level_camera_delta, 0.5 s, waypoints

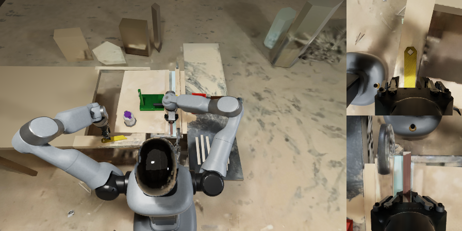R 4 1180 631, 0 100 5, -100 1 -2, 17. L -409 1152 518, 0 100 -1, -20 1 98, 49. Camera 1215, 1 86 51, 100 -2 0

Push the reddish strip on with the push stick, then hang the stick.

R498520501500500501483 L498543503500501499501
